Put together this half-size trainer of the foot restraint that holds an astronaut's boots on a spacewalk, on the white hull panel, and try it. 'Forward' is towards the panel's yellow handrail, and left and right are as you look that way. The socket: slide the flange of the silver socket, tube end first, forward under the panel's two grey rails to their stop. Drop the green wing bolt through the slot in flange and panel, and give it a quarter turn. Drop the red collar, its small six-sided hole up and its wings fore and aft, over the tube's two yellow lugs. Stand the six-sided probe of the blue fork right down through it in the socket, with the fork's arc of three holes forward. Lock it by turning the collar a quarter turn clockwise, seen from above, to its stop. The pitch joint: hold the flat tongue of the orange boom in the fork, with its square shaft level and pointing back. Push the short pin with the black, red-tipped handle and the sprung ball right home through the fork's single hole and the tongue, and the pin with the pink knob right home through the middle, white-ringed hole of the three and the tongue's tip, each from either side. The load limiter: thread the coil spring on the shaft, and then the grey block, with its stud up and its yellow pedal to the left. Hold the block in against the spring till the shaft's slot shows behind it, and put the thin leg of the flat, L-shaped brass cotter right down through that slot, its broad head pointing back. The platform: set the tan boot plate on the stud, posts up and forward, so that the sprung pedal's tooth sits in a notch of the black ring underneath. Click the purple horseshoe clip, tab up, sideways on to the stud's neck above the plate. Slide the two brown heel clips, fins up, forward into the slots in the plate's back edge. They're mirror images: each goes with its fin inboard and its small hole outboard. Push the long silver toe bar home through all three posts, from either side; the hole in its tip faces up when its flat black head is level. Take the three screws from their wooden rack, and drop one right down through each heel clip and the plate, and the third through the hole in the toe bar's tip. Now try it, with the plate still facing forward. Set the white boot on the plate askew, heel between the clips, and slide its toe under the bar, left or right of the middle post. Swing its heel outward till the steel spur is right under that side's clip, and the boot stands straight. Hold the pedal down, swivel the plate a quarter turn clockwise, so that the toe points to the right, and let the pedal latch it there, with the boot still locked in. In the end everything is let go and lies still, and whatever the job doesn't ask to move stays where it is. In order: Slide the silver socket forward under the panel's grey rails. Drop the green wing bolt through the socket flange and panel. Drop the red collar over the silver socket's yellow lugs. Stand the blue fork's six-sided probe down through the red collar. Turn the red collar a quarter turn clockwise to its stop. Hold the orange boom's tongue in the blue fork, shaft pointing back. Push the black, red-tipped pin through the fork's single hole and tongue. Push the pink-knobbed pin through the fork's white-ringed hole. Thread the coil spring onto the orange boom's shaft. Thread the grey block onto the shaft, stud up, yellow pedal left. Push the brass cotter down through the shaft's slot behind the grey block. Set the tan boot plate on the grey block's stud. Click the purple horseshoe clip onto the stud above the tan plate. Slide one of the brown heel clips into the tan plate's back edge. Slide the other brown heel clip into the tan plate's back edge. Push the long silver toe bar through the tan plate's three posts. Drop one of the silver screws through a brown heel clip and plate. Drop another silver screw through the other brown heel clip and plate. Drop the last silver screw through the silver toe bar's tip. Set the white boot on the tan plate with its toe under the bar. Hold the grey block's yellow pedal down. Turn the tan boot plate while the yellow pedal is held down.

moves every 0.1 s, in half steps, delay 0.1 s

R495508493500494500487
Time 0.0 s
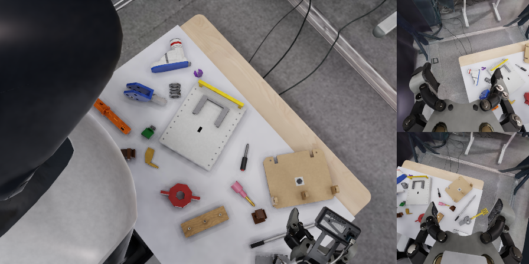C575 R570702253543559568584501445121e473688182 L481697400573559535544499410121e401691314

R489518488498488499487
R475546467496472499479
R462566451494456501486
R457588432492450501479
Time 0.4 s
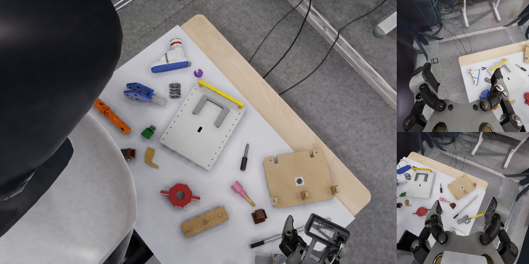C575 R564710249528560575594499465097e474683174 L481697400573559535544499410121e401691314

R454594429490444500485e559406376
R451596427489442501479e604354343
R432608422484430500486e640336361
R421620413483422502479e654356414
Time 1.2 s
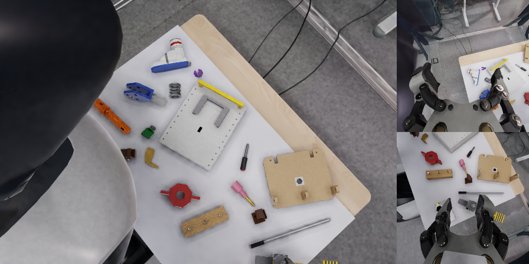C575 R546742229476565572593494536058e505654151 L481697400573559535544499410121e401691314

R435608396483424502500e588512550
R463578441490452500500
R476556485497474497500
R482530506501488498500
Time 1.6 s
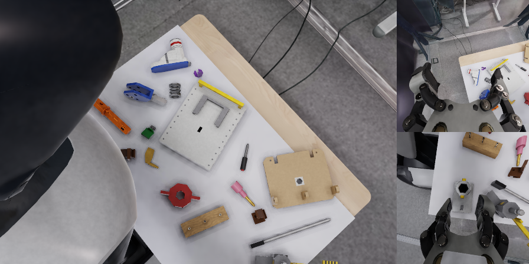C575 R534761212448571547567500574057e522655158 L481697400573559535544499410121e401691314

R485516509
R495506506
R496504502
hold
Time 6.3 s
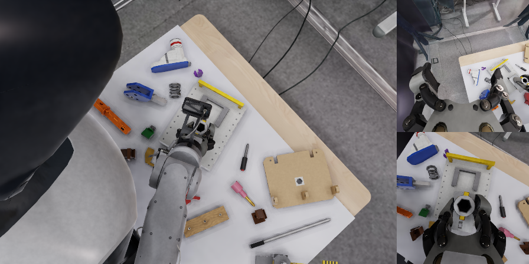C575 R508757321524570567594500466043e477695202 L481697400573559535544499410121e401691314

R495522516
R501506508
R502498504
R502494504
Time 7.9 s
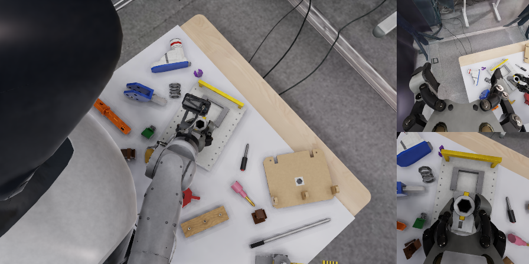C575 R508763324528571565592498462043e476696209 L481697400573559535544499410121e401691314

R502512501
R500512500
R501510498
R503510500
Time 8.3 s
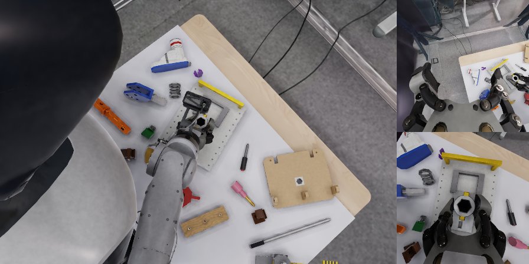C575 R509763326528570566593498462043e476696210 L481697400573559535544499410121e401691314

R503510500
R503508500
R503512500
R503512500
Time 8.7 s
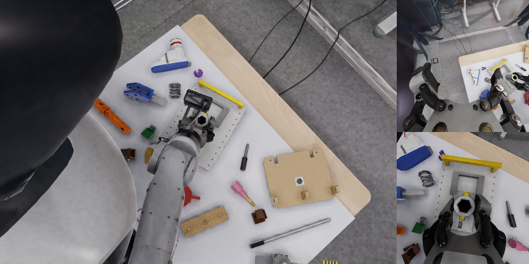C575 R510763327528570566593498462043e477696211 L481697400573559535544499410121e401691314

R500500500500500500500
R500500500
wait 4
R500504500
R500504500
R498504499
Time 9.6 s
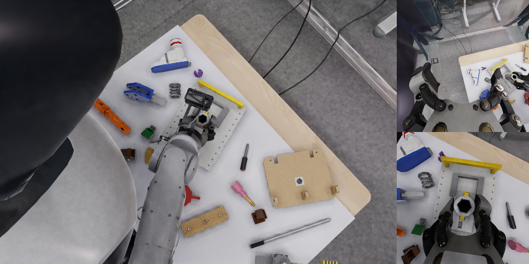C575 R510763328528570566593498462043e477696212 L481697400573559535544499410121e401691314

R500504497
R500508500
R502508501
R502508504
R503506505
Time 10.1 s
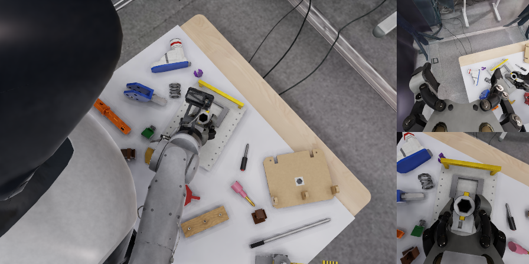C575 R511763329529569566592498462043e477696213 L481697400573559535544499410121e401691314

R500500500500500500500
R500500500
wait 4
R500504500
hold
hold
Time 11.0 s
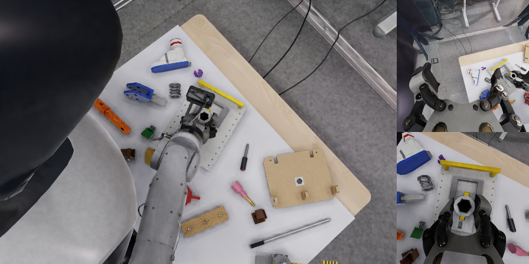C575 R511763330529569566592498462043e478696214 L481697400573559535544499410121e401691314

R498504499
R500506500
R502506501
R502506504
R503504505
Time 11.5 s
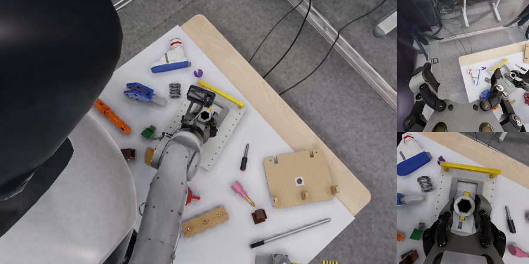C575 R512763331529569567592498462043e478696215 L481697400573559535544499410121e401691314

R504504508
R504504508
R504504508
R504504508
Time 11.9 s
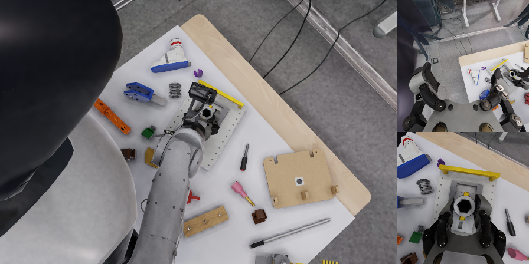C575 R513763333529569567592498462043e479696217 L481697400573559535544499410121e401691314

R503504505
R500500500
R500500500
hold
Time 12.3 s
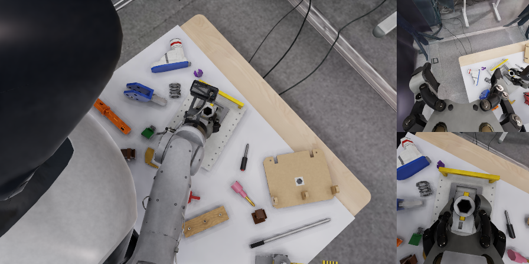C575 R514763334529569566592498462043e479696218 L481697400573559535544499410121e401691314

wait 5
R502500501
R503502505
R505502507
R505502509
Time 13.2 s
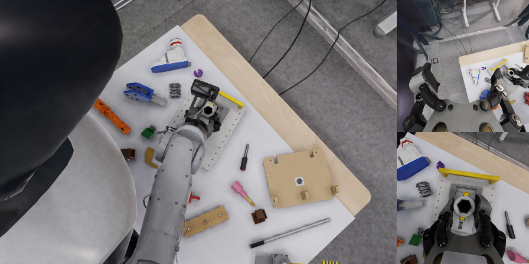C575 R514763334529569566593498462043e480696219 L481697400573559535544499410121e401691314

R505500509
R505500509
R505502507
R505504507
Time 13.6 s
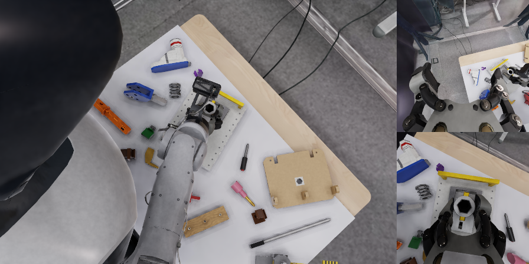C575 R515763336529569566592498462043e480696221 L481697400573559535544499410121e401691314

R505502507
R503500505
R503500505
R503500505
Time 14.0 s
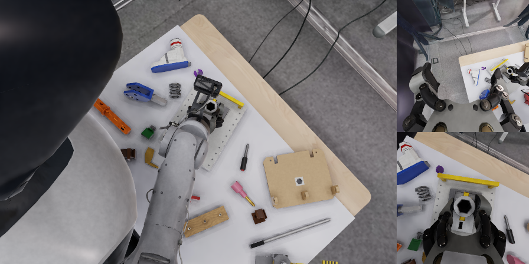C575 R516763337529569566592498462043e481696222 L481697400573559535544499410121e401691314

R500500500
hold
hold
hold
R500500500500500500514
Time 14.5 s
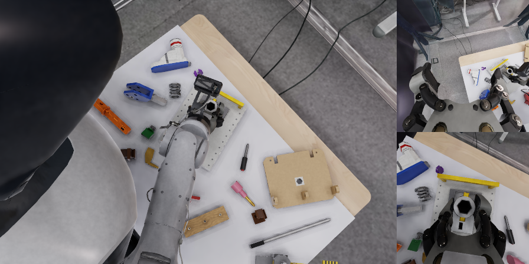C575 R516763337528570566592498462043e481696222 L481697400573559535544499410121e401691314

R500500500500500500512
R502500501500500500508
hold
hold
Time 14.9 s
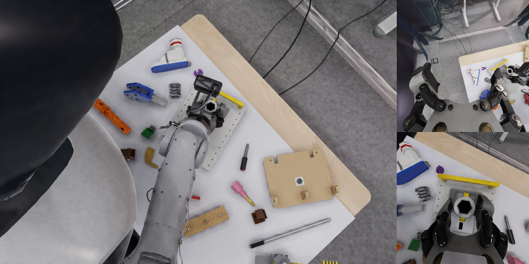C575 R516763338528570566593498462054e481696222 L481697400573559535544499410121e401691314

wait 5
R498496496 L498508490505506504487
R496492492 L497514482508514506486
R495480478 L492534455517532517478
R491472467 L489550434527546524485
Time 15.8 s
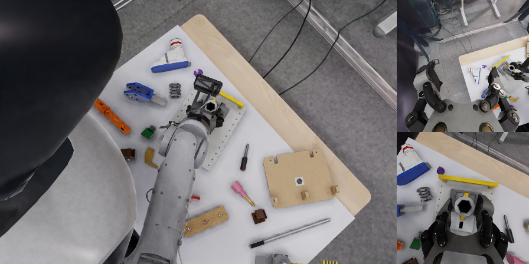C575 R516761337528569566592499462054e481696220 L480699397574560532536506407106e397691314

R502460453503500497500 L483566419532554531478e391472507
R515452440505500497500 L482570414533558532485e384460519
R542444423508502496500 L479578406534562535478
R560438413511502496500 L481576405535564533485
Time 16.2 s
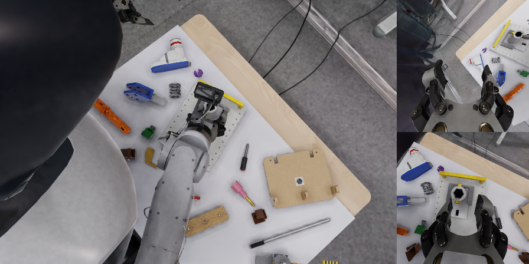C575 R517752328529567568592499462054e480696209 L478711381570569519494532406080e380685316

R571436406512502494500 L483572407535562533478e416440553
R573434407511502493500 L481570405533562532485e422428581
R573432407511504493500 L478572403535566533481
R573430410513504493500 L480572404535564533487
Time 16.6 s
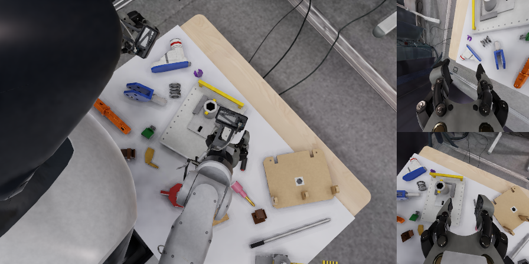C575 R531739310532560574592500460054e482693191 L474725364559580510446548430054e366675326

R571432409512502492500 L484570405535562533493e503456585
R573432407511502493500 L486568406533564532500e525468584
R566438415511502493500e498460436 L482566411536566532500
R561442421509502492500e494464447 L485566411536564532500
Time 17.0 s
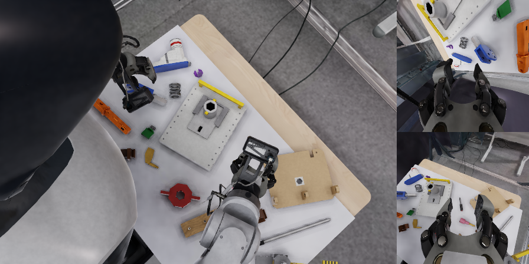C575 R545724293535551579591501459054e484686175 L471740345542590509413543476045e368668341

R542462444505502497500 L487566407534562530500
R528478466503502497500 L488564410534564530500
R509490486 L484568418538566533500e673492586
R501496496 L486570419540570533500e708496558
